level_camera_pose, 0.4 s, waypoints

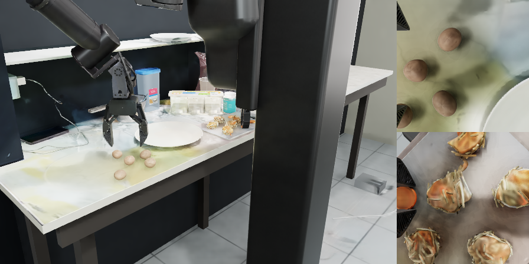R 193 497 1367, 0 100 0, -2 0 100, 27. L -224 452 1032, 0 100 0, 100 0 3, 86. Camera 517, 0 36 93, 100 -1 0
R548624592500600500498500600027 L444613508500600500600500503086

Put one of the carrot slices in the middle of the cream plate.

R544617590500600500498500600020 L445616508500600500600500502062
